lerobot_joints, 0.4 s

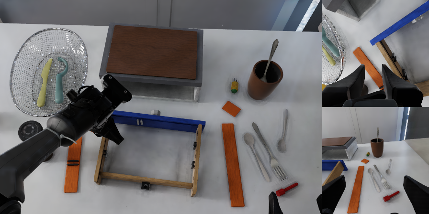R joints 4 0 1 2 19 4, 180 -292 167, 97 3 -25, 1 -100 -9, 100. L joints -32 105 -74 22 53 -5, 377 159 110, 34 17 -93, -58 -74 -34, 30. Camera 5 7 861, 49 -1 -87, 2 -100 3
{"right_j1.pos": 4.4, "right_j2.pos": -0.4, "right_j3.pos": 1.2, "right_j4.pos": 1.6, "right_j5.pos": 18.8, "right_j6.pos": 4.1, "right_grip.pos": 100, "left_j1.pos": -32.3, "left_j2.pos": 104.6, "left_j3.pos": -74.2, "left_j4.pos": 21.6, "left_j5.pos": 52.7, "left_j6.pos": -5.3, "left_grip.pos": 30}

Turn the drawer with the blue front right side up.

{"right_j1.pos": 4.4, "right_j2.pos": -0.4, "right_j3.pos": 1.2, "right_j4.pos": 1.6, "right_j5.pos": 18.8, "right_j6.pos": 4.1, "right_grip.pos": 100, "left_j1.pos": -44.0, "left_j2.pos": 106.5, "left_j3.pos": -75.4, "left_j4.pos": 23.0, "left_j5.pos": 58.3, "left_j6.pos": 2.8, "left_grip.pos": 30}
